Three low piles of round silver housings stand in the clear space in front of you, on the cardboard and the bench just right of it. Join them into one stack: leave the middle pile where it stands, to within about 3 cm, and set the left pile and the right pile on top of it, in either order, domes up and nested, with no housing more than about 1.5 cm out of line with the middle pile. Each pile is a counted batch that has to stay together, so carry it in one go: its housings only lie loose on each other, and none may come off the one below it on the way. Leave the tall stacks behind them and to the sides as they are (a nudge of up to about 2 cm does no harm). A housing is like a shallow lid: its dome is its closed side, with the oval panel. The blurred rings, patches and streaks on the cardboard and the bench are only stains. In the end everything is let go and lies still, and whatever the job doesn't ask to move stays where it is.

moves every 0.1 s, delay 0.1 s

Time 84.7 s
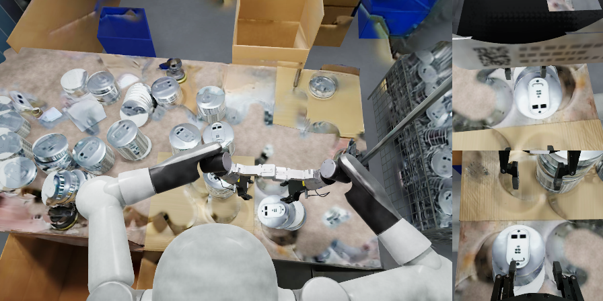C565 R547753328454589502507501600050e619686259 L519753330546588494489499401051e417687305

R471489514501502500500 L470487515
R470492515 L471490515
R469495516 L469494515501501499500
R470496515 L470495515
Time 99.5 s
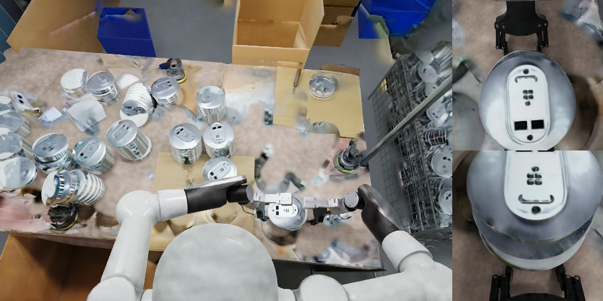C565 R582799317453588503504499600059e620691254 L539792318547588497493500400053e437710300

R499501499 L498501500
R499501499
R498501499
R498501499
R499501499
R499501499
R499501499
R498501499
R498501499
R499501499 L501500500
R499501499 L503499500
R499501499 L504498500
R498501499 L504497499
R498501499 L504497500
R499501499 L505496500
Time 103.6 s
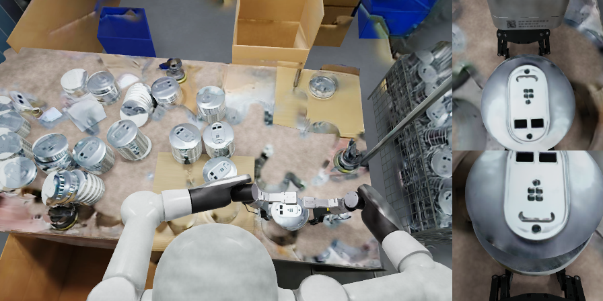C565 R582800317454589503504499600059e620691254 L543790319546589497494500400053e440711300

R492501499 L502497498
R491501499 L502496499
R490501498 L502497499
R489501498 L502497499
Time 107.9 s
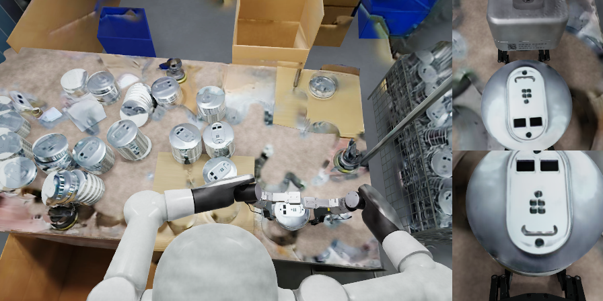C565 R582800317454589503504499600060e620691254 L546789318546589497494500400053e442710300

R501500498 L502500497
R503500498 L500500497
R506499499 L497501497
R508499499 L495503498
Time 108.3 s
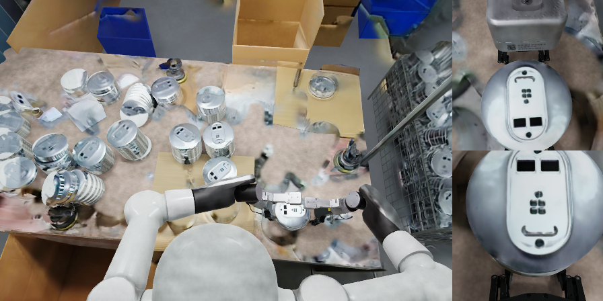C565 R583800317453588502504499600060e620691254 L546788318547588497493500400053e442710300

R507499500 L494504500
R505497501 L494508502
R505495500 L494510502
R505495501 L493511502
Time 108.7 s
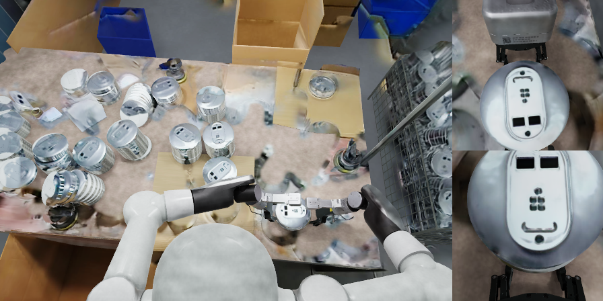C565 R584799316453588502503500600060e620691254 L546788317548588496492500400053e442711300

R503493502 L494510502
R501492503 L494511503
R501493503 L494509502
R502496502 L494507502
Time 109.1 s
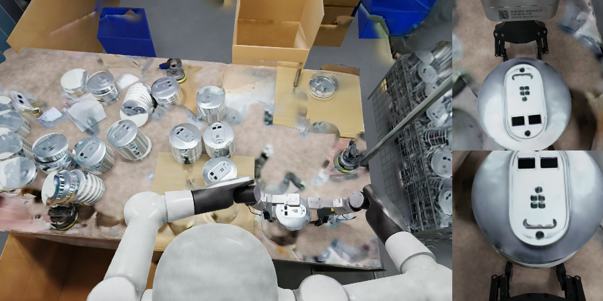C565 R585798316453588501503500600060e620690253 L546791317548588496492500400053e442712300

R502497502 L494505503
R501498502 L494505503
R501498502 L494505503
R501498502 L494505503
R501498501 L496503502
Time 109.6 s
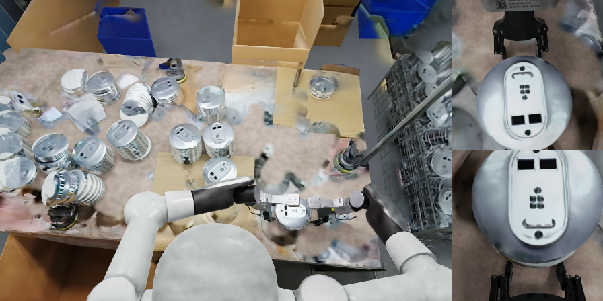C565 R585797316453588502503500600060e620690253 L546791317548588496492500400053e442712299

L497502501
L499501500
L499501500
hold
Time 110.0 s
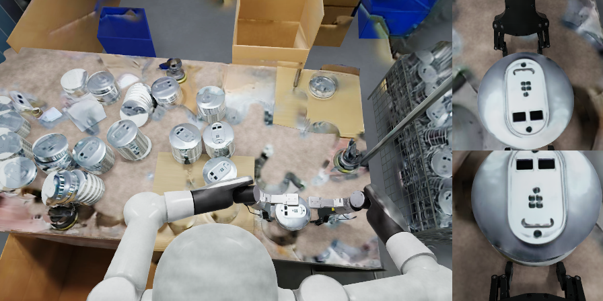C565 R585797316453588502504500600060e620690253 L545792318547588497493500400052e442712299

hold
R499500500 L501500500
R498500500 L503500501
R497499500 L504500501
R497499501 L505499500
R497499501 L505499500
R497499501 L505498500
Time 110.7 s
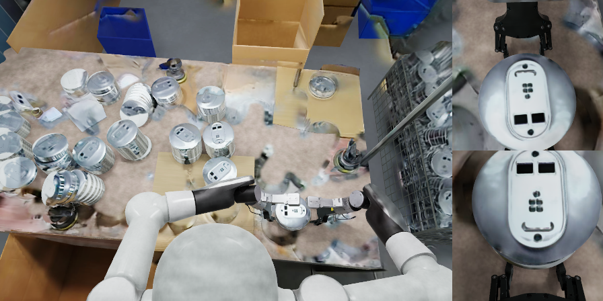C565 R584797316453588502504500600060e620690252 L546792318547588497493500400052e443712299

R497499500 L504498500
R496499501 L504498501
R495499501 L503499501
R495499501 L502499501
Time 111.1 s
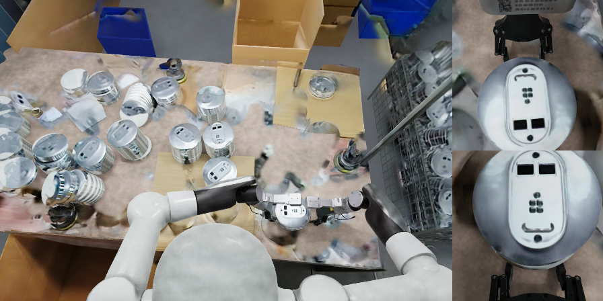C565 R584796316454589502504500600060e621690252 L547792318546588497493500400052e444712299

R495499501 L502498501
R495499501 L502498500
R495499501 L502498500
R495499501 L502498500
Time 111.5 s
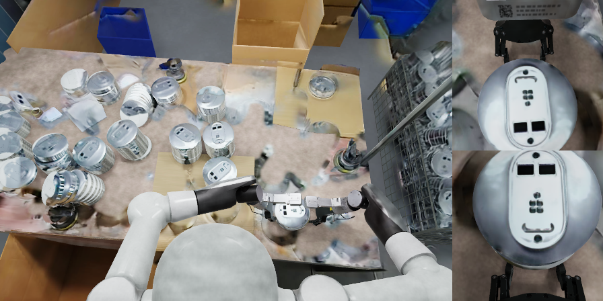C565 R583796316454589502504500600060e621690252 L547792318546589497493500400052e444712299

R496499501 L502498500
R496499501 L502498500
R496499501 L502498500
R496499500
R496499500
R496500500
R496500500
R496500500
R496500500
R497500500
R497500500
R496499500
R495499500 L503499500
R495499500 L504499500
R494499500 L504499500
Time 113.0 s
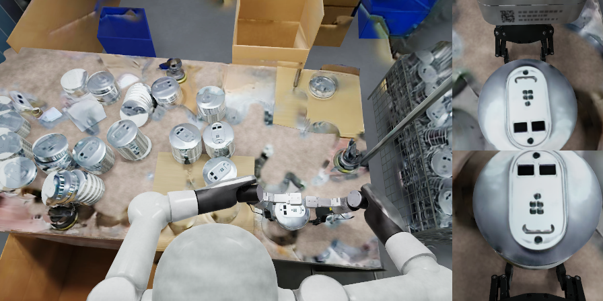C565 R583796317454589502505500600060e621690252 L547792318546589497493500400052e445712299

R493498501 L505498500
R492498501 L506498499
R492498500 L505498499
R492498500 L505498499
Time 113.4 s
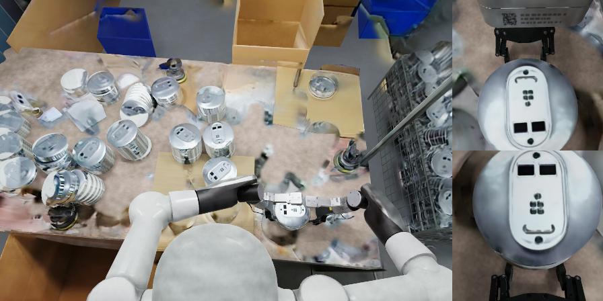C565 R583796317455589502505500600060e621690252 L547792318545589497493499400053e445711299

R492498500 L505498499
R492498500 L505498499
R492498500 L505498499
R492498500 L505498499
R492498500 L505498499
R492498500 L505497499
R492498500 L505497499
R492498500 L505498499
R492498500 L505498499
R492498500 L505497499
R492498500 L505497499
R495499500 L503498499
R499500500 L501499499
hold
R498500500 L501498499
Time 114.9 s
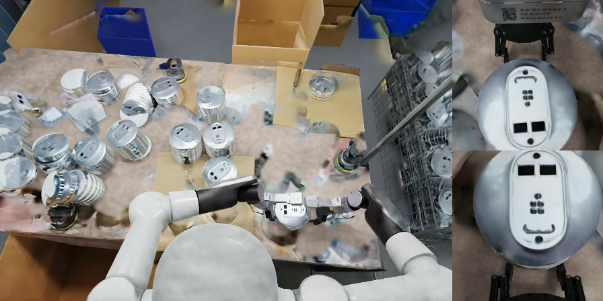C565 R584796317454589503504499600060e621690252 L548792319546589497493500400053e445711299

R497499499 L501496499
R497499499 L502495499
R497499500 L502495500
R497498500 L503496500
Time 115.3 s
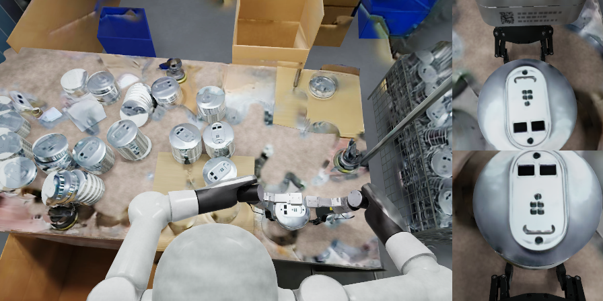C565 R583796317454589502504500600060e621690252 L547792318546589497493500400053e445711299

R496498500 L503496500
R495499500 L504497499
R494499500 L504497499
R493499499 L505497499
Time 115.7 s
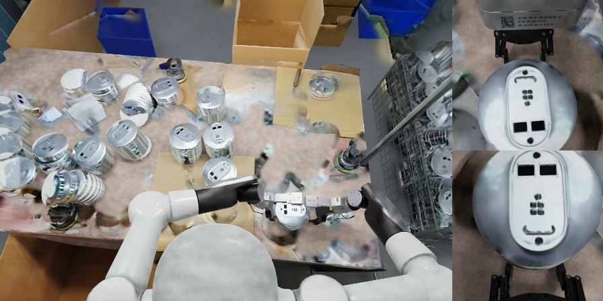C565 R583796317454589502504500600060e621690252 L547791319546589497493500400053e445711300

R492499500 L505497499
R492498499 L505497498
R492498499 L505497498
R492498500 L505497498
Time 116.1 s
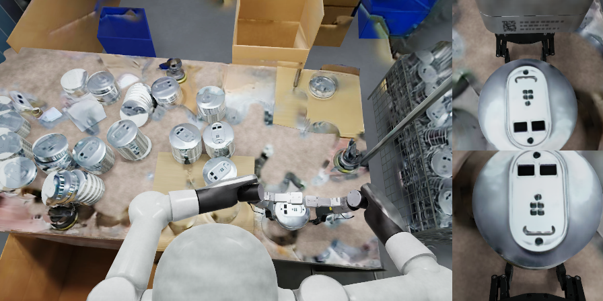C565 R583796317455589503505500600060e621689252 L547791319545589497493500400053e445711300

R492498500 L505497498
R492498500 L505497498
R492498500 L505497498
R492498499 L505497498
R492498499 L505497498
R492498500 L505497498
R492499500 L505497498
R492499500 L505497498
R492498500 L505497498
R492498500 L505497498
R492497499 L505497498
R492496499 L505497498
R491496499 L504497498
R490496499 L503498497
R489496499500498502500 L502498497
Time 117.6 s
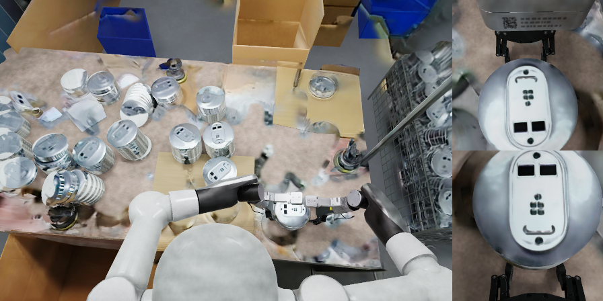C565 R583795317455589503505500600060e621689252 L547791319545589497493500400053e445711300

R488497499500498502500 L501499497
R487497498 L500499497
R486498498 L499499496
R489499498 L500500497
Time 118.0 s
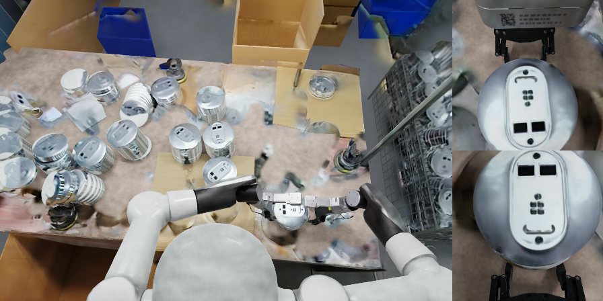C565 R582795317456590503505500600060e621689252 L546792318545589497493500400053e444711300

R492500498 L501501497
R495501498 L502502498
R497502499 L501502498
R498502499 L500502498
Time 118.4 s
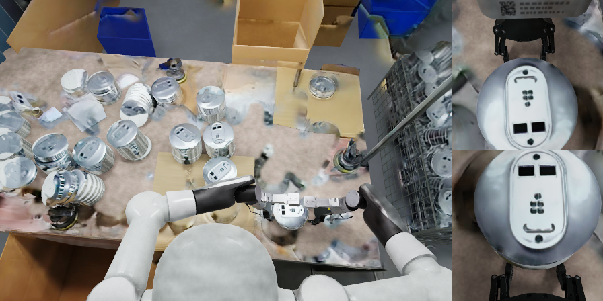C565 R582795317455589503504499600060e621689252 L545792318546589497493500400053e443712299

R500501498 L498502498
R502501498 L498501498
R505501498 L497501499
R505501498 L497501500
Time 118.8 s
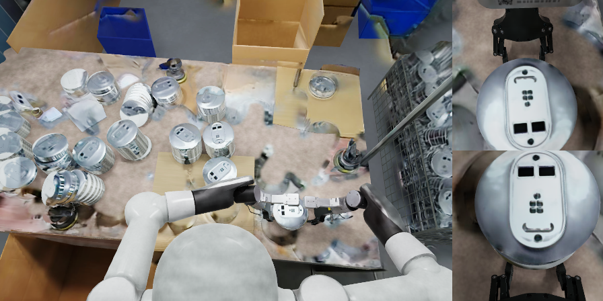C565 R581795317453588502503499600060e621689252 L545792318547588497493500400053e442712299

R504501499 L497502500
R504502499 L497502500e497505497
R504502498 L497502500
R504502498 L498502500
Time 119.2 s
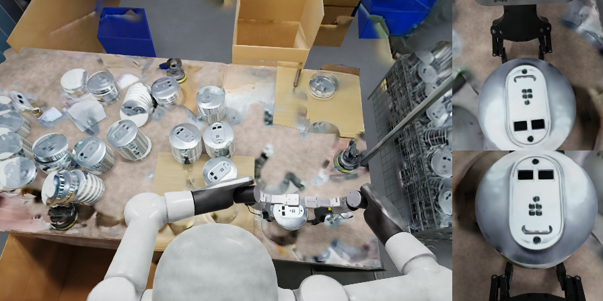C565 R581795317453588502503499600060e621689252 L545792318547588497492501400053e442712299

R504502499 L497502500
R504502499 L498502501
R503501499 L498502501
R502501499 L498502501
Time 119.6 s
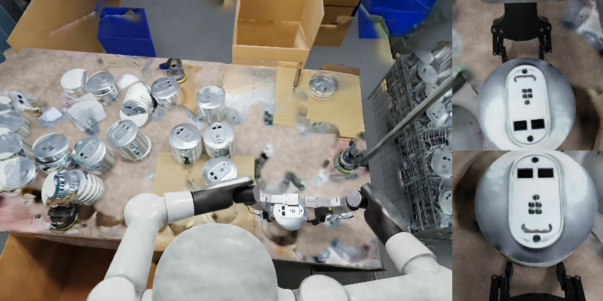C565 R582795317453588502503499600060e621689252 L545792318547588497493500400053e442713299

hold
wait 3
R502495500
R502490500
R500487502
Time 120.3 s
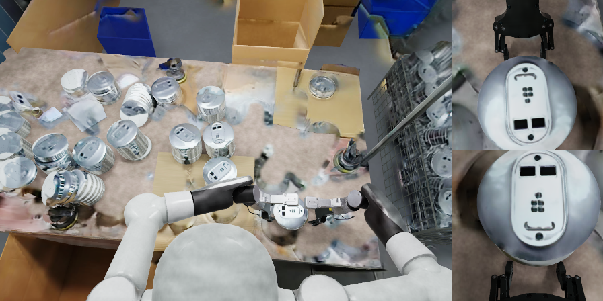C565 R582795316453588501503500600060e621689252 L545793318547588497493500400053e442713299

R498487502 L500501500
R494491502 L501501500
R491495503 L503500500
R491497503 L504499500
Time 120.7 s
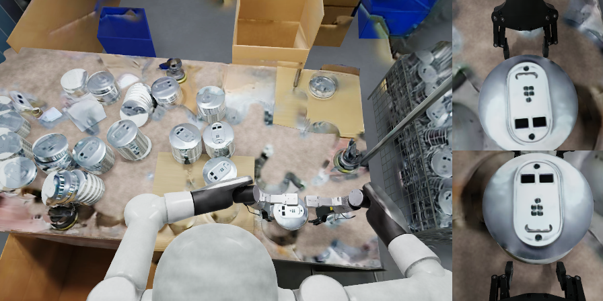C565 R582791316454589501503500600060e621688250 L544793318547588497493500400053e442713299

R493498503 L503499499
R493498503 L502500500
R493498502 L503500500
R493498502 L504499500
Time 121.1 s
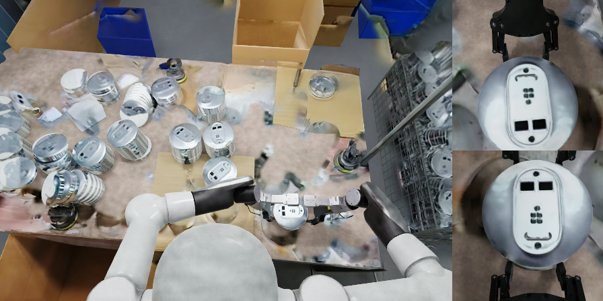C565 R580791316454589501504500600060e621688250 L545793318546588497493500400053e442713299

R493498502 L504498499
R494498502 L504496499
R494497502 L504494500
R495497502 L504492500
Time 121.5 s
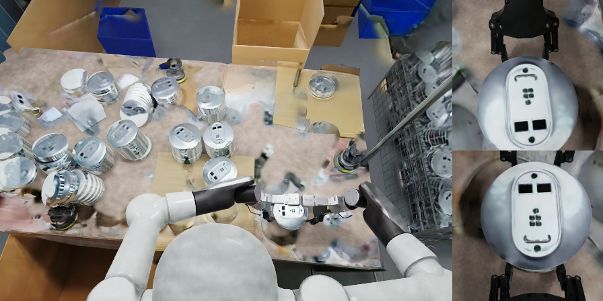C565 R579791316454589502504500600060e621688250 L545793318546589496493499400053e443713299

R496497501 L505491501
R498498502 L507493501
R499498502 L508494501
R500499501 L509495500
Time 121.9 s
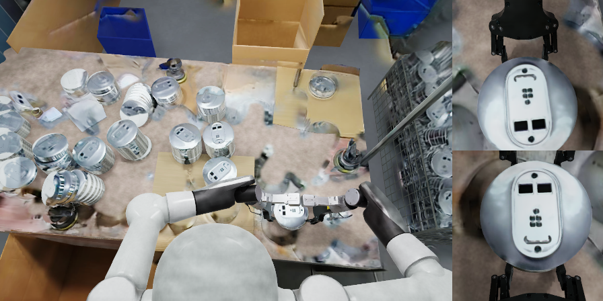C565 R580791316454589502504500600060e621688250 L546792318545589496493499400053e443713299

R500499501 L509495501
R501500501 L510495500
R501501501 L510495500
R500502500 L508497500
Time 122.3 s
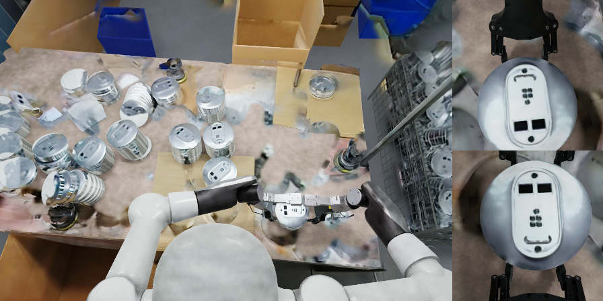C565 R581791317454589502504500600060e621688250 L547792318545589497494499400053e445713299

R499502500 L505498500
R500502500 L503499500
R501501499 L501499500
R503499499 L498499500
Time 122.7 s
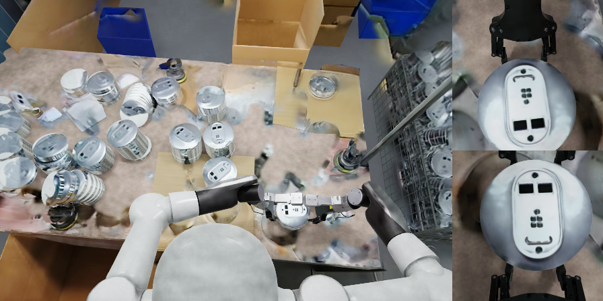C565 R582791317454589502504499600060e621688251 L548792318546589497493500400053e445712299

R505498499 L496500500
R504499500 L497500500
R503500501
R502500501
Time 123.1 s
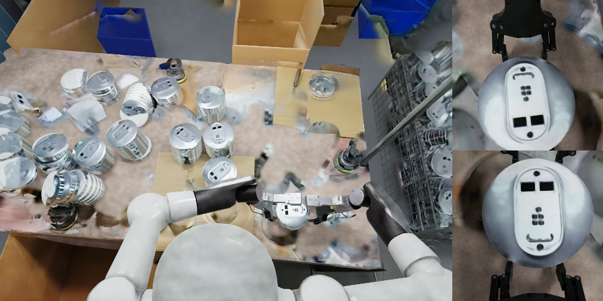C565 R582791317453588502503500600060e621688251 L547792318547588496493500400053e444713299

hold
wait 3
R503501505500496501509 L498502496500495499517
R506503509500492501509 L495503492500490499517
R505507511500491501507 L495507490499488499512
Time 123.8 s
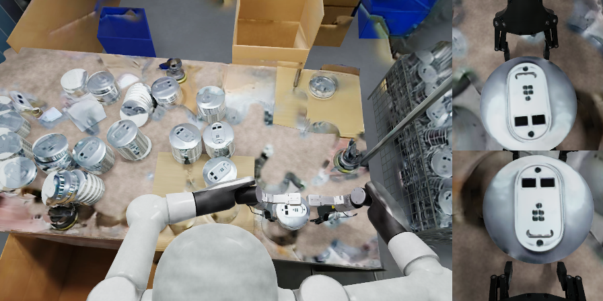C565 R584791317453588500499500600064e621689252 L546792318547588500498501400062e443715298

R503509508500491501500 L498508492499488498500
R500512504500494501500 L501511494499493498500
R497512502 L503512496
R496512499 L503510501
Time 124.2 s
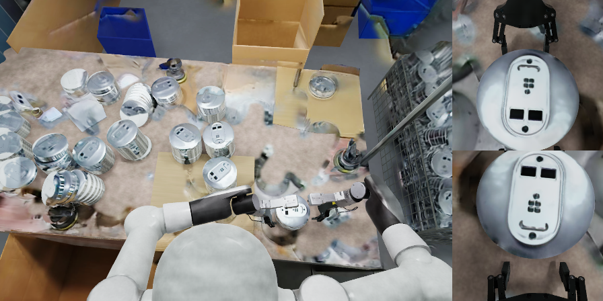C565 R585795320452587495489500599068e618693258 L546795316548587506511500401069e440722293

R497510498 L503509499
R498507498 L502506498e504496503
R498506499 L502506499e504496503
R498507499 L502505503
